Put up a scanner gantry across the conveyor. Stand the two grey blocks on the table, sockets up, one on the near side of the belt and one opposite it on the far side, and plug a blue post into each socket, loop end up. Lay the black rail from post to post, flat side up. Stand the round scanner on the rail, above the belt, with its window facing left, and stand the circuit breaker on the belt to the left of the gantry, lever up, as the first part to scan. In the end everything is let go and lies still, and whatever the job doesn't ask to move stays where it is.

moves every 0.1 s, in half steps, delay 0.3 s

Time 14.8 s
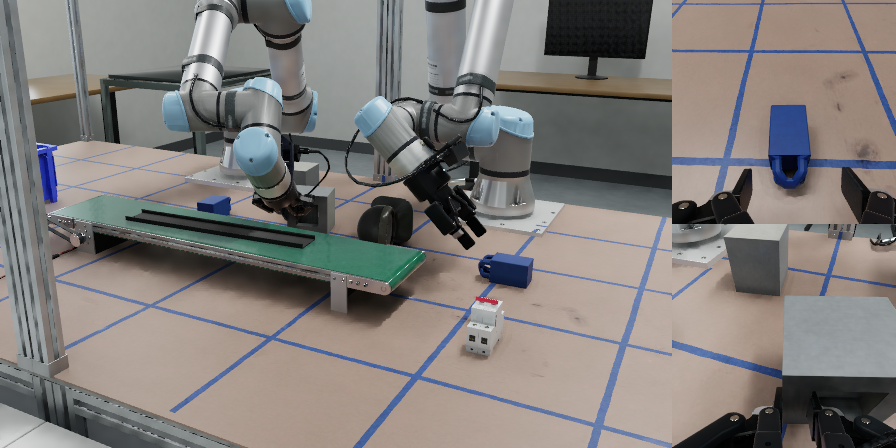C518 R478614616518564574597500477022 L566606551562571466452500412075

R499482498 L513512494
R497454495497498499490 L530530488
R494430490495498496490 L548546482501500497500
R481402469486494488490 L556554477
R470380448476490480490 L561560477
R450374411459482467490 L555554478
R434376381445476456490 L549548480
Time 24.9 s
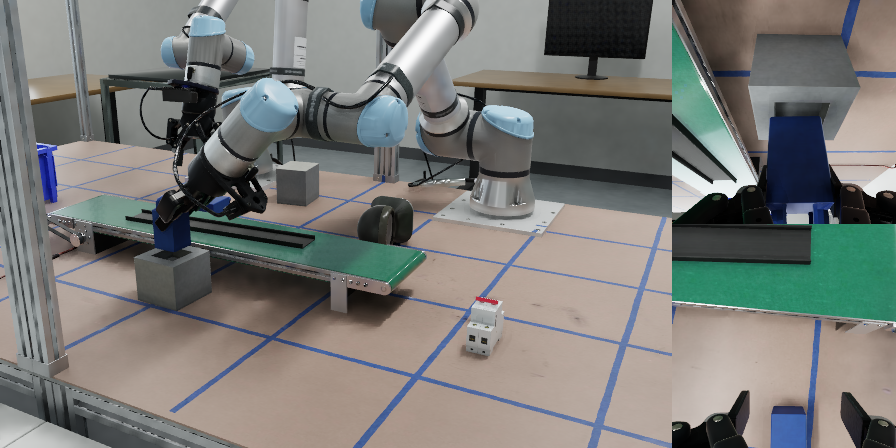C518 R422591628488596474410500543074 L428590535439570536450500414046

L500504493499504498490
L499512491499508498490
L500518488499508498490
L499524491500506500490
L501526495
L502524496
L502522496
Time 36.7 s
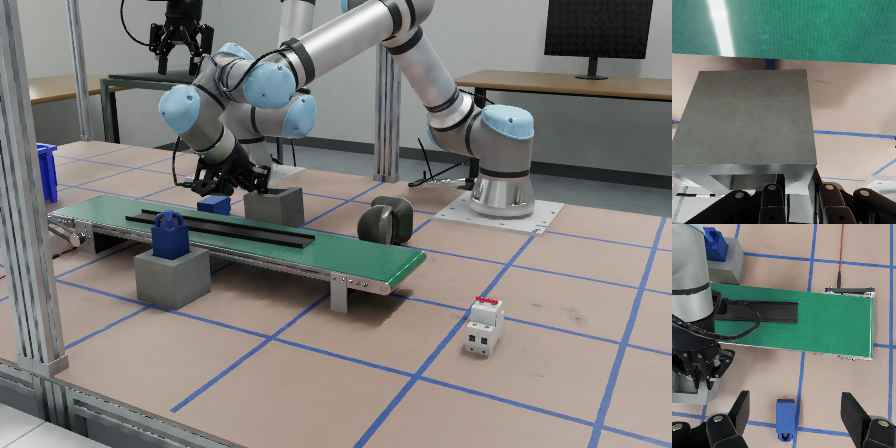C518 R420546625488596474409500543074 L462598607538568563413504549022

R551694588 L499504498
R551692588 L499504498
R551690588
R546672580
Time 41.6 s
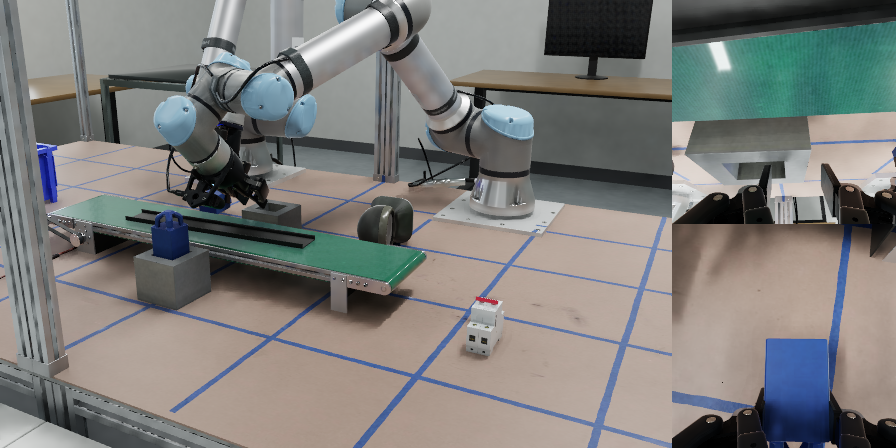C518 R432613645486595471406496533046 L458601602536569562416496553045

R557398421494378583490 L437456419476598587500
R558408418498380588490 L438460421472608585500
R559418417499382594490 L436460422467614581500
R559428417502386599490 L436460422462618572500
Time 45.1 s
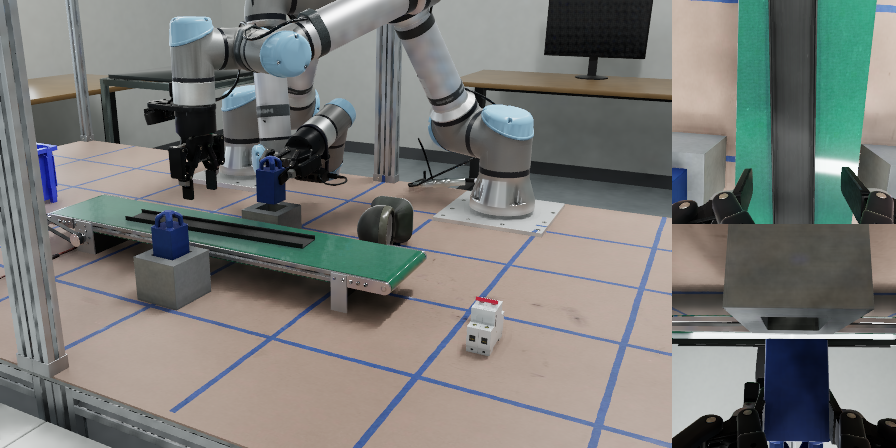C518 R467589598452528417586499449046 L436592572500600500544500590074

R500522500 L502556499
R500518500 L502542499
R500512500 L502528499
R500508500 L503520501
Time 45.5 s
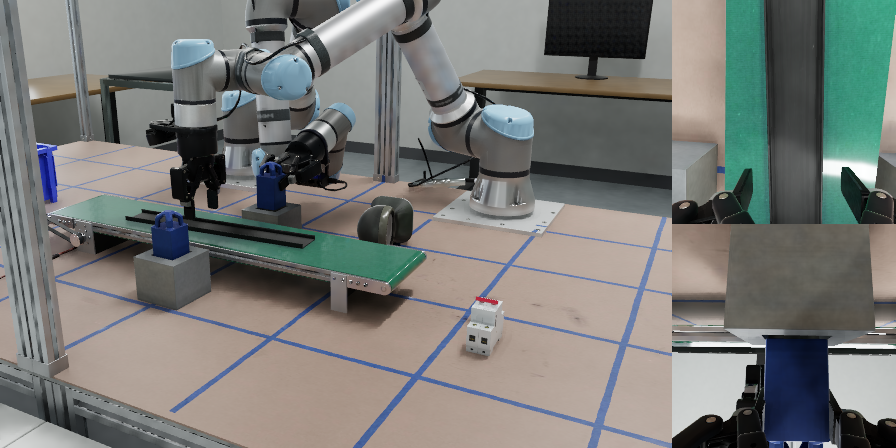C518 R467592598452529417586500450046 L436601572500600500544500590074

R500504500 L503514501500500500460
L503510501500500500460
L502508499500500500460
L502506499
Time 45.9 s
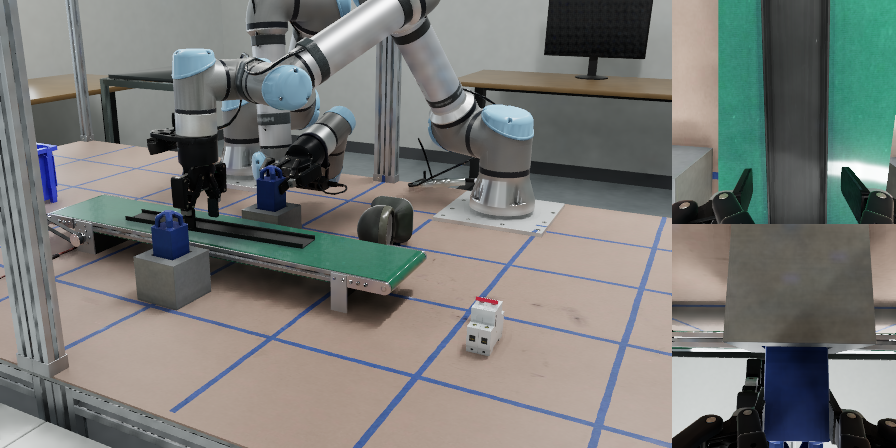C518 R467594598452529417586500449046 L436604572500600500545501590074

L500504500500500500460
L500504500500500500460
L500504500500500500460
L502504499500500500460
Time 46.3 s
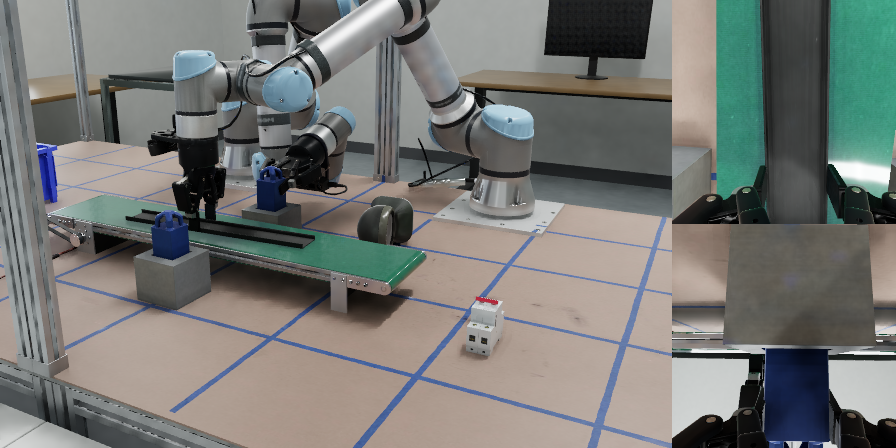C518 R467594598452529417586499449046 L436604572499600499544501590051

L503504501
L503504501
L503504501
L503504501
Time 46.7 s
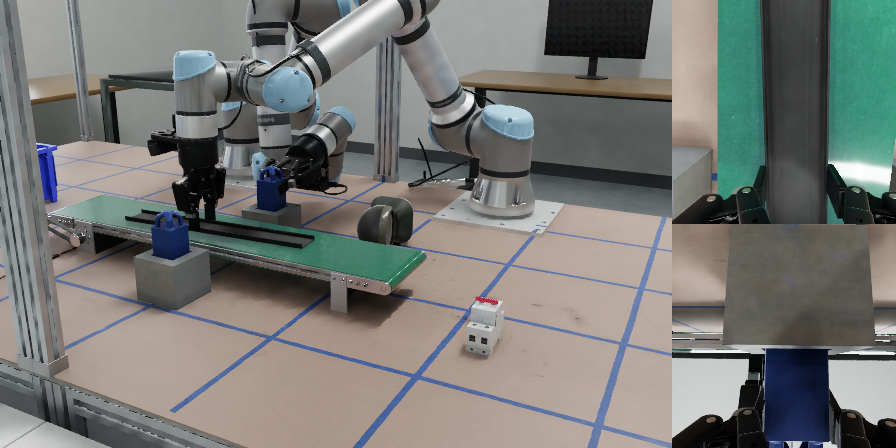C518 R467594598452529417586499449046 L436604572499600499544501590051

L503504501
L503504501
L503504501
R500504500 L503504501
R500510500 L503504501
R500516500 L503504501
R500520500 L503504501
R500518500501502502529 L503504501
R500514500501502502529 L503504501
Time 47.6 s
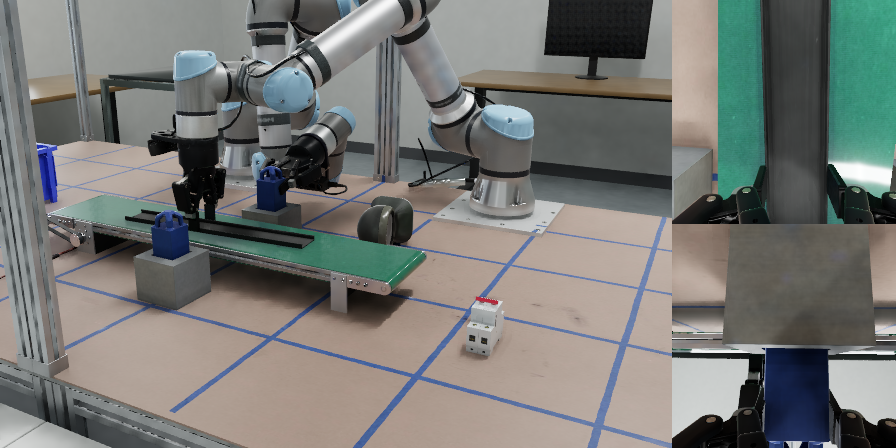C518 R467594598452529417586499449046 L436604572499600499544501590051

R500510500501502502529 L503504501
R500506500500500500529 L503504501
R500504500500500500527 L503504501
R500504500500500500512 L503504501
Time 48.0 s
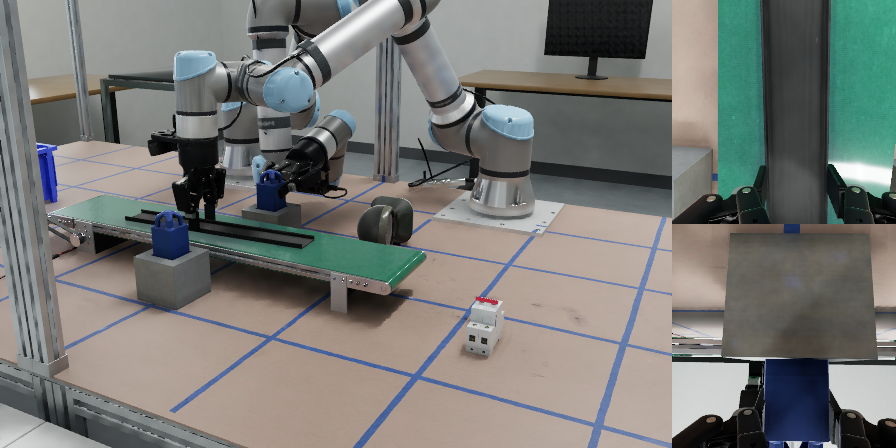C518 R467596598451529418586500449047 L436604572499600499544501590051

L503504501
hold
L503504501
hold
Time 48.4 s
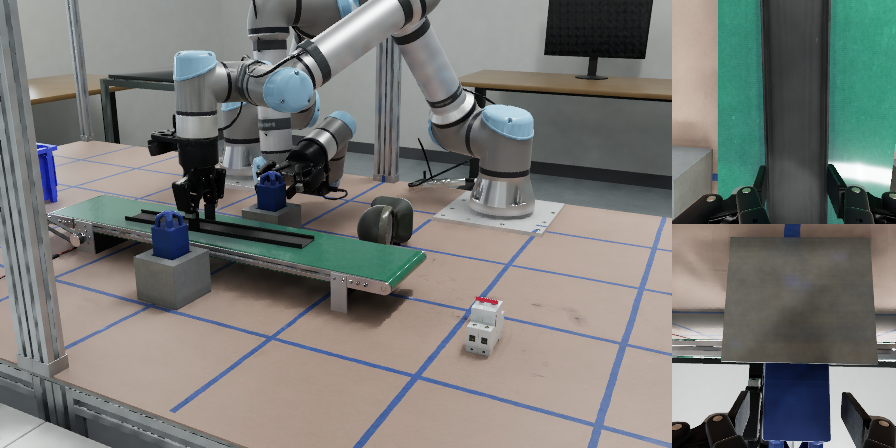C518 R467597598451529418586500449075 L436604572499600499544501590051

hold
L503502501
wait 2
L503504501
R504496507 L503496501
R508494514 L503488501
R520486532 L506462506509500499490
R527482549 L511438510515500502490
R535460561494496494500 L516396518531502509490
R538440570488492488500 L522360524546502514490
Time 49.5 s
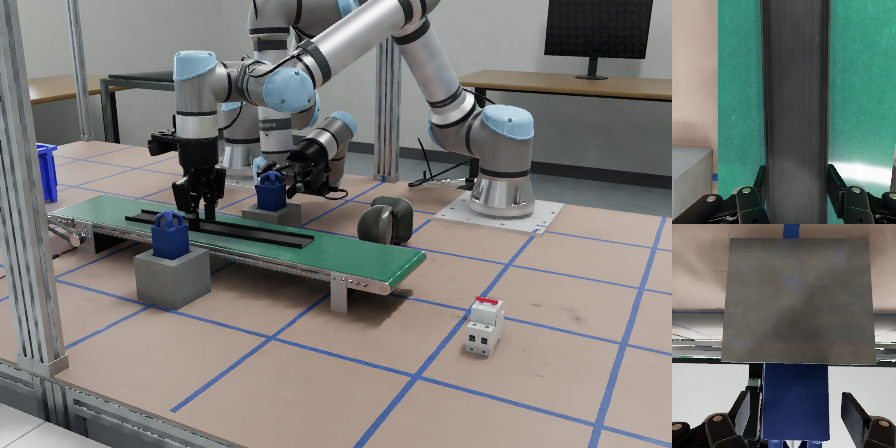C518 R467596598451529418586500449075 L436604572499600499544501590051

R531406563475486478500 L534332536565504519490
R524378555464480468500 L541312545580504524490
R512344535452472456500 L547298551592504528490
R501318521442466447500 L550288556599504531490
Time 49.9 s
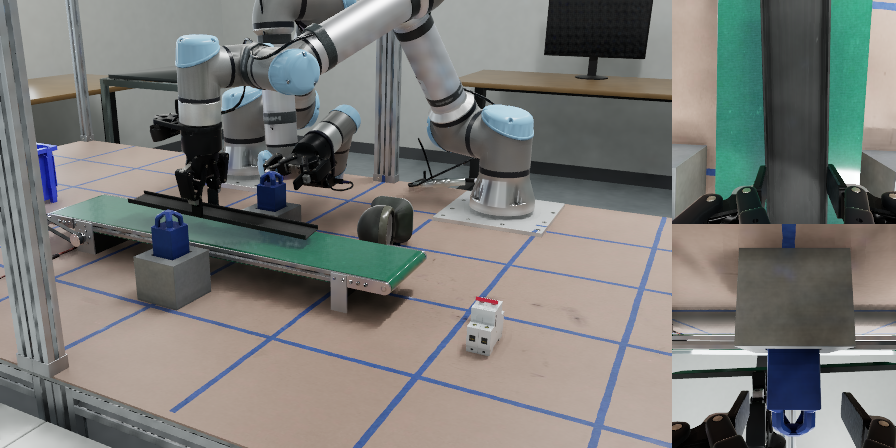C518 R471592605453528416587497450075 L438595574497599511545491589051

R492300510434462442500 L553282557601502532490
R486288504429458438500 L553280557604502532490
R484284500428456439500 L552278555605500534490
R484284500428454439500 L553278552605500534490
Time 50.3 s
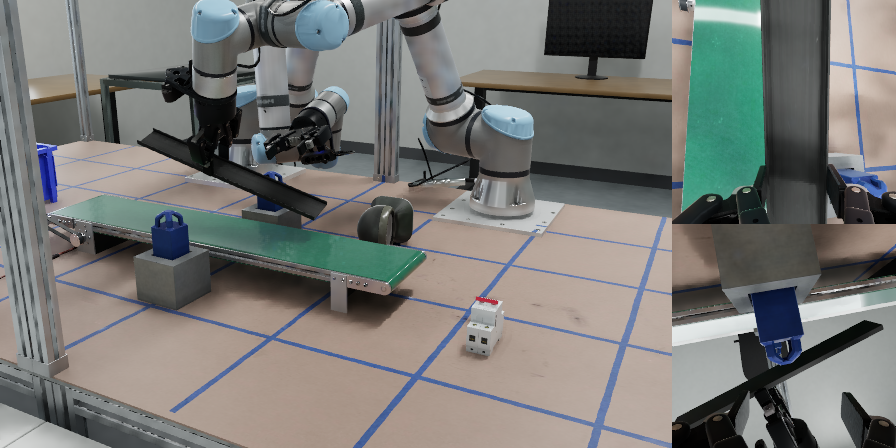C518 R473572609468517407588470464075 L444570581488585551550461577051

R484302500434458446500 L552284550605500534490
R485322502442460451500 L551284549602498534490
R488362503454468463500 L548304544593498530490
R492394502466476471500 L542320538585498528490
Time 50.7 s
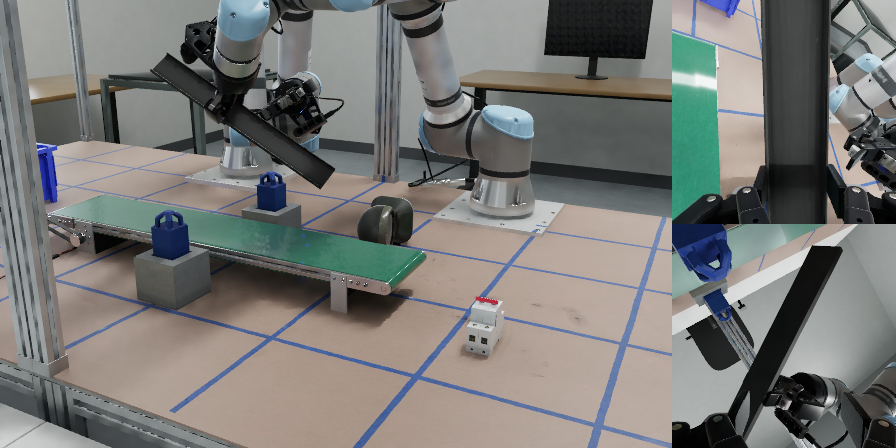C518 R471547609487493401580441493075 L451545588480553582558438554051

R495432503478484483500 L534354529567498522490
R498458501487490489500 L525388522553498517490
R498478501492496495500 L514426512534498510490
R500488500 L509454506520498506490
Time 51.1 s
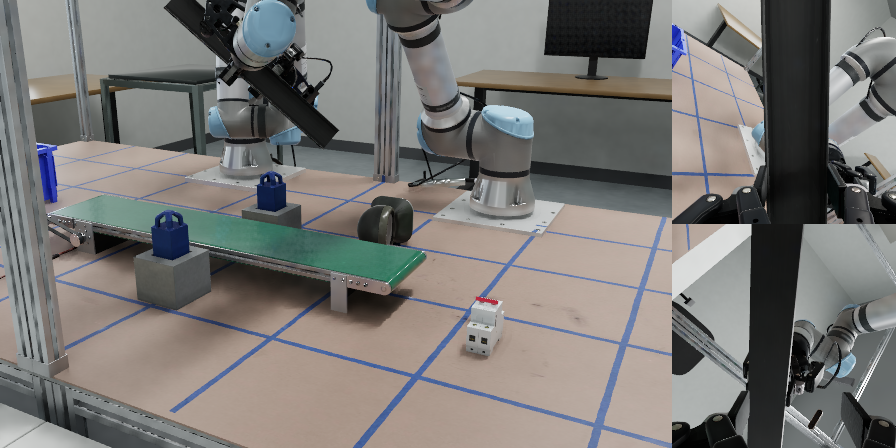C518 R469531609497477403570430515075 L457522593475516596566430528051

R500494500 L505474504511498503490
L501486502
L501492502
L501496502
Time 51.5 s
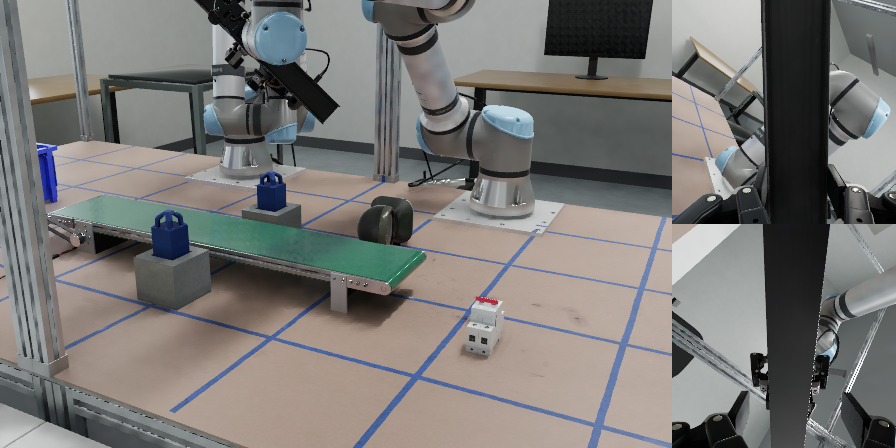C518 R469528609498474403568429518075 L459514595474502597568430519051

hold
hold
hold
R499498491
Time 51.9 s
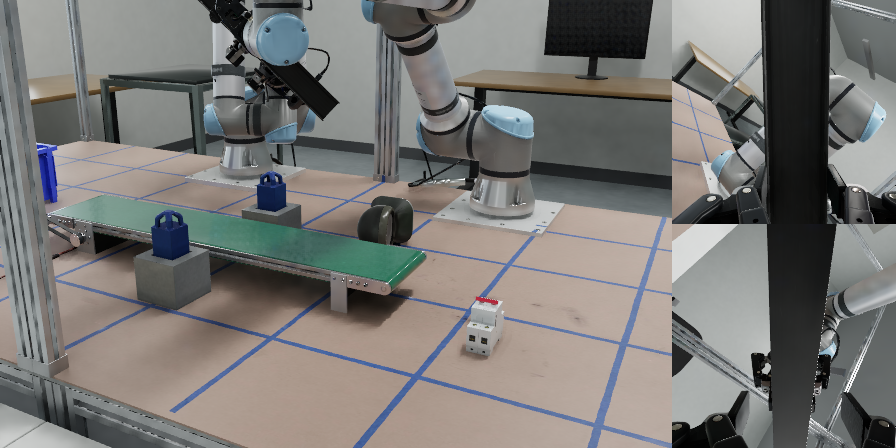C518 R469528609498473404568429518075 L459513595474500597569430519051

R500496484
R501490460
R501486441
R501484429502500499500
R503484423
R501486429
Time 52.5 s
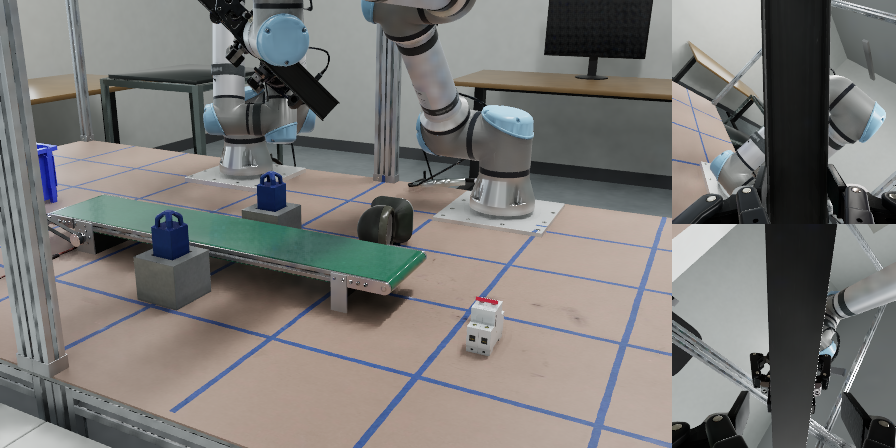C518 R469527606498473404568429518075 L459513595474500597569430519051

R502488438
R500492453
R500494465
R500498477
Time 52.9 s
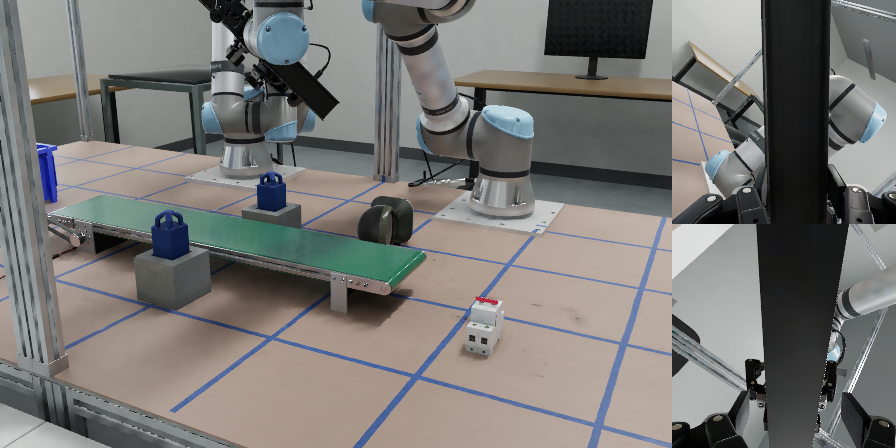C518 R469524598498473404568429518075 L459513595474500597569430519051

R501500486
R499502491502500499460
R500502493502500499460
R500502496502500499460
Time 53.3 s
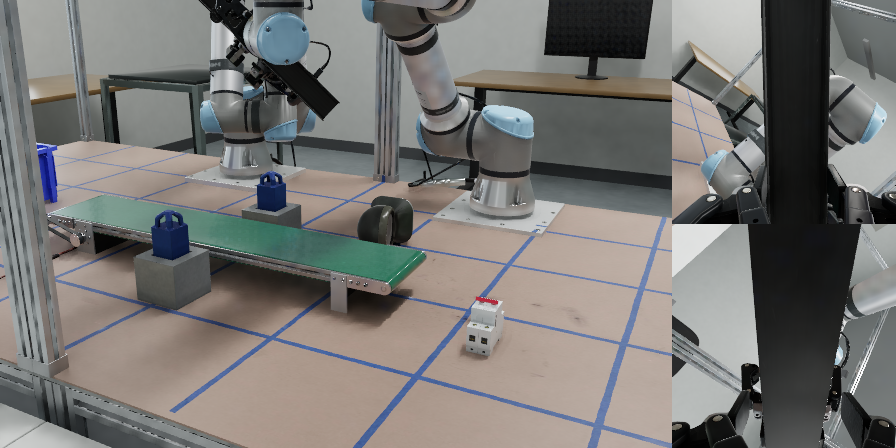C518 R469523594498474404568429518075 L459513595474500597569430519051

R501502497
R499502498500500500460
R500502500500500500460
R500502500500500500460
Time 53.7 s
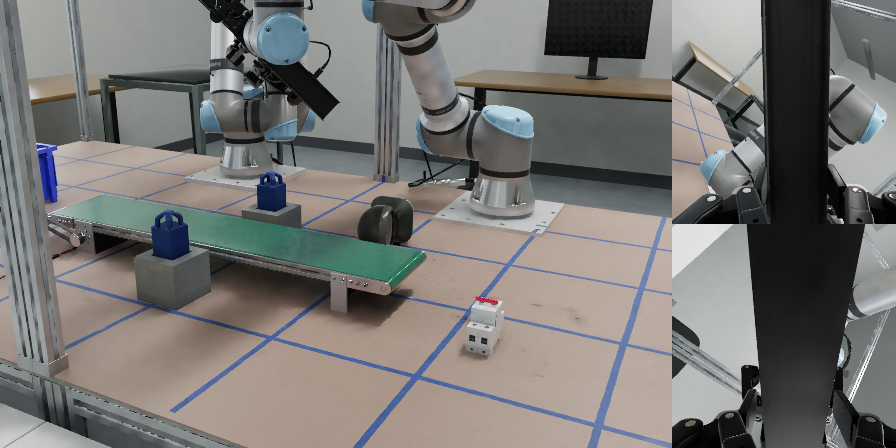C518 R469523593498474403568429518058 L459513595474500597569430519051

R500502500500500500460 L499500498500500500524
L499500498500500500524
L499500498500500500524
L501500497500500500524
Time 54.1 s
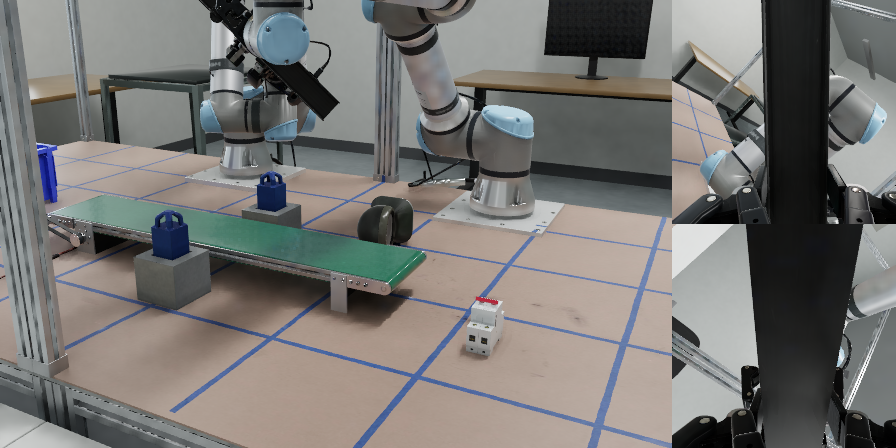C518 R469523593498474403568428518052 L459513595474500597569430519051

L503502489500500500521
L505502481500500500506
L511502456
L516502434
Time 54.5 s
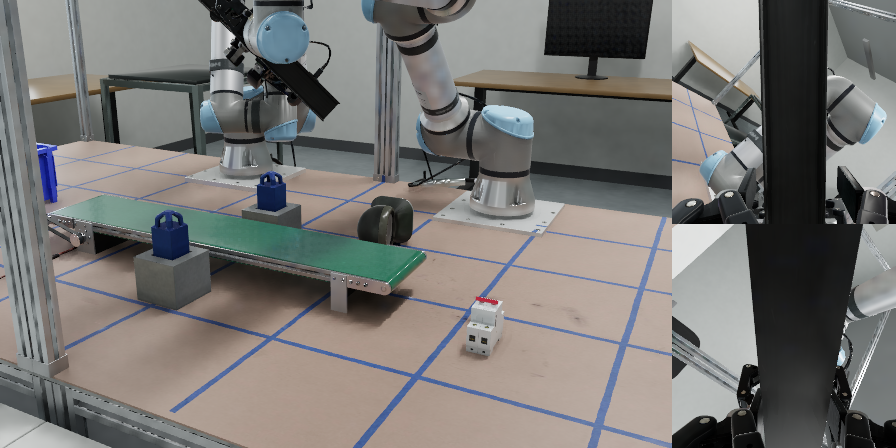C518 R469524593498474403568428518052 L459513595474500597569430519072

R496508498505500501490 L528506403498500497500
R494516494512502504490 L538510381497500495500
R488536484529504508490 L557528367490500483492
R484554477542504512490 L571544358485500472492
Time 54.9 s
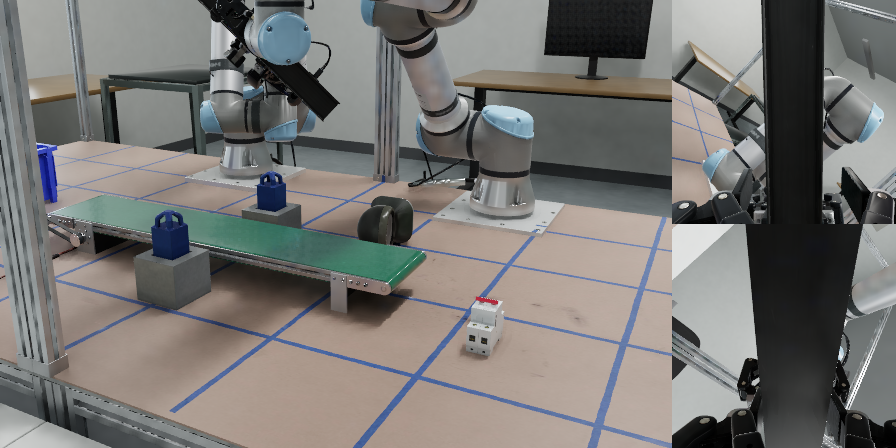C518 R469524593498474403568428518052 L460513589474500597569430519075

R475582466563506518490 L591570358475496455492
R468606459579508522490 L608592359466492441490
R462624453591506526490 L621610361459488429500
R458636451599506528490 L631620361455482422500
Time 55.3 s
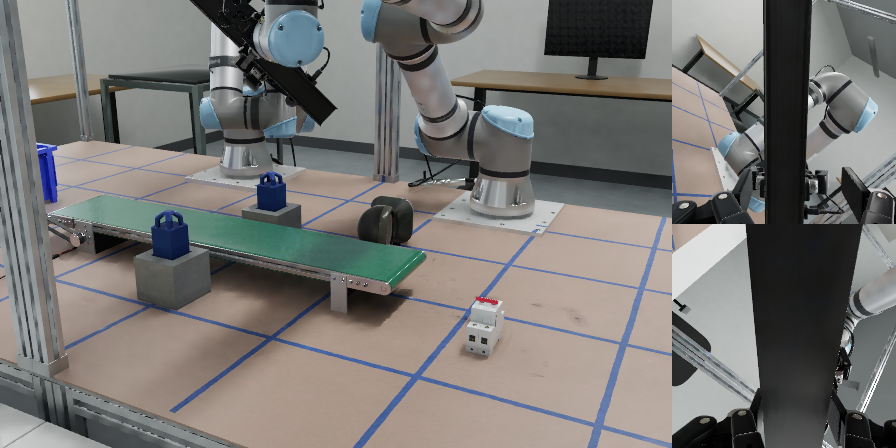C518 R468529591497487401570429507052 L467516574474507596563426522069

R455642450605504530490 L637624363450476418500
R455642450607502529490 L638628362447472417500
R454642451609498529490 L641628362448466419500
R455640453608496528490 L641628362447462420500
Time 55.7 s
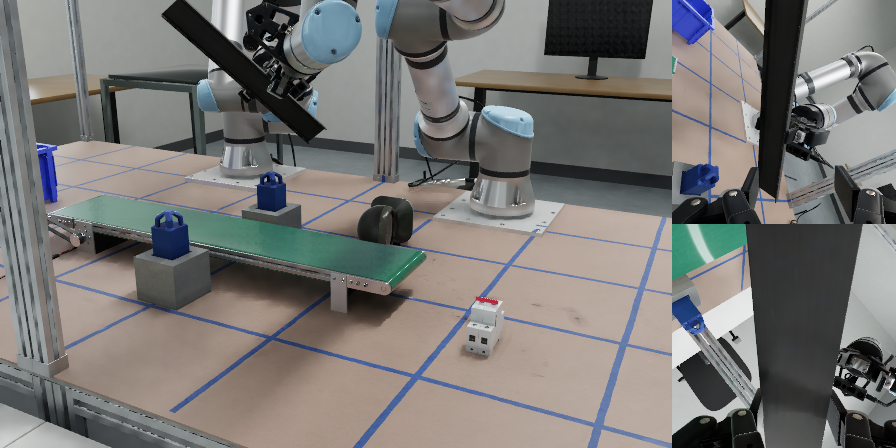C518 R464544585494525403577439480052 L482530557476530592538416537065

R456638454610494527490 L641628362446456423500
R454634455609494525490 L643628361444452427500
R460622461600494521490 L642628360444448431500
R465610465589492519490 L642628360443444434500
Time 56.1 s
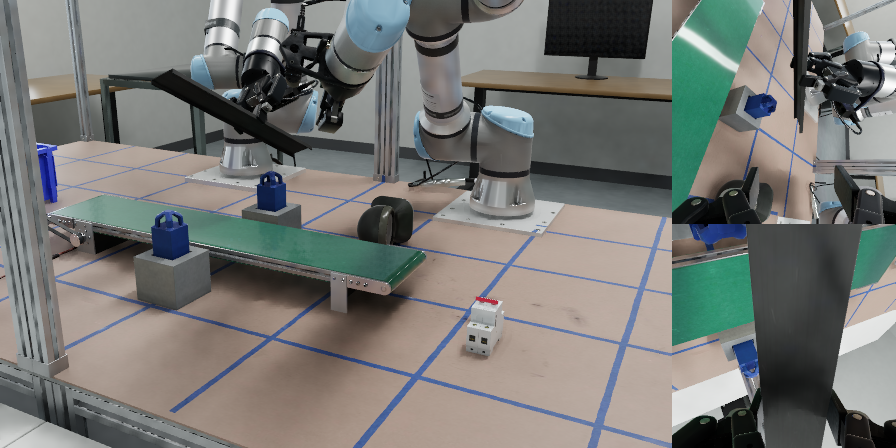C518 R459560579489559420582460459052 L496544543478554582508418556065

R473584474569494514490 L642626360442440439500
R479564480553494510490 L643626361441438442500
R487540487535496507490 L643626361440436448500
R492522491521496504490 L643624361438434451500
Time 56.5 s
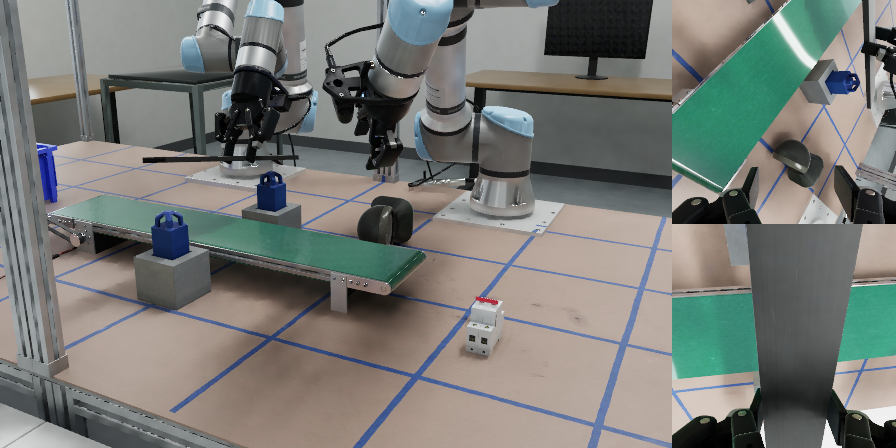C518 R453577573483587454586490450052 L515562524484579560468439572065

R497510495511498503490 L641624362439430458500
R498504497 L641622362437430461500
L629610374442434470500
L618600386445440475500
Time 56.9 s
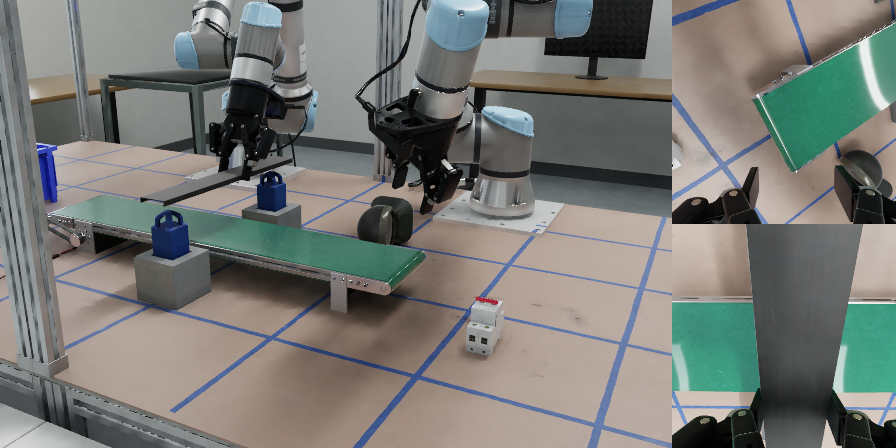C518 R452582572482593467587499450052 L532578507491593534438467572065

L594576412456452482500
L572558433465462489500
L547536457477476493500
L529522475486486497500
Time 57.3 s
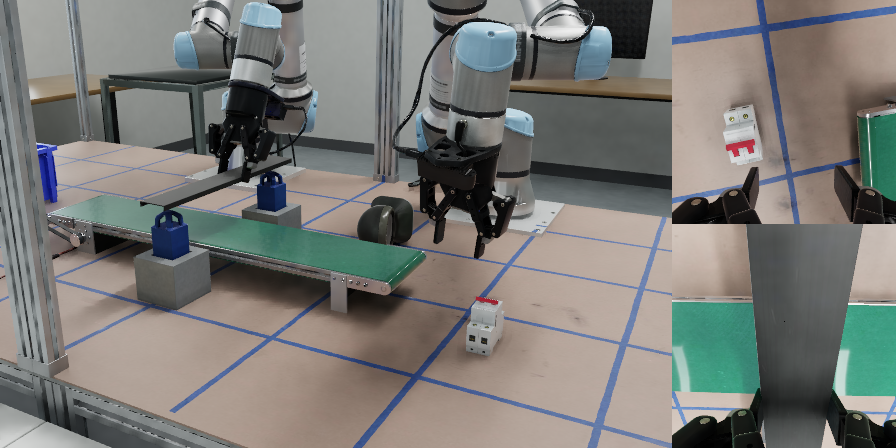C518 R451582571481593468587500450051 L545590493496599512420490559065

L516512488493492497500
L509508495
L504506500
L503504501
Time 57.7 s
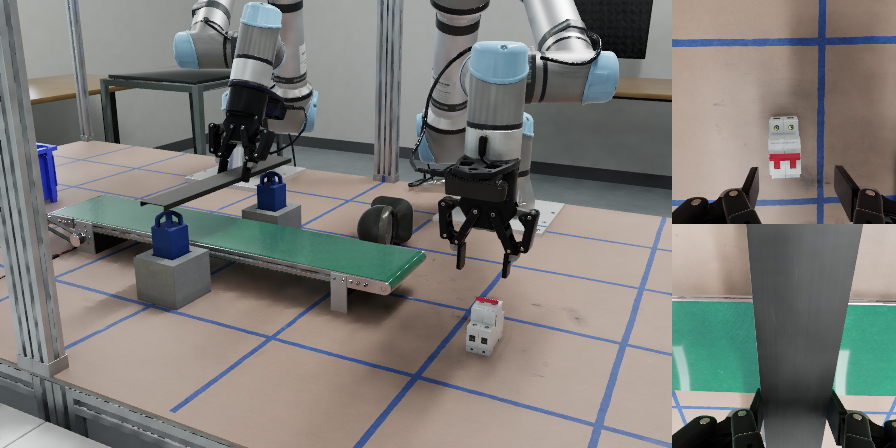C518 R452582571481593468587500451051 L552595486499600500413500550065

hold
hold
hold
hold
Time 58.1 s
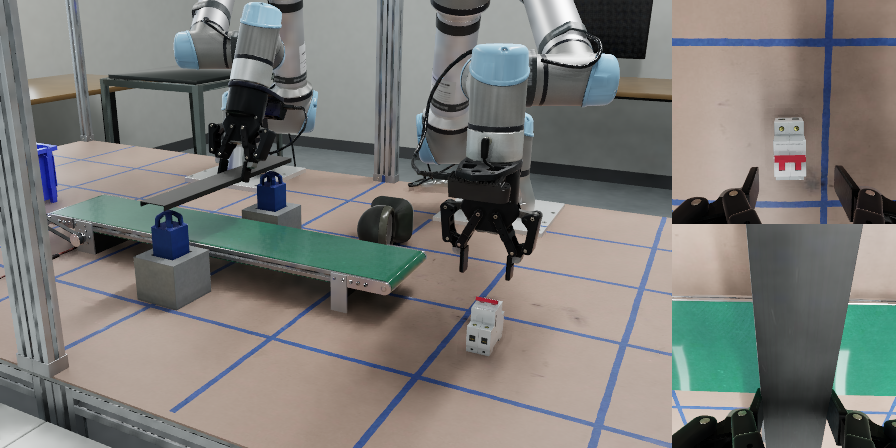C518 R452582571481593468587500451051 L553596486500600499413500549065

hold
R500504500 L500510500
R499508498497502499490 L500520500
R497514499494504501490 L503546501
R496522498492506502490 L504568500
R496526498494506501490 L506582499
R497528499495504503490 L506588499
R499524498 L504582500
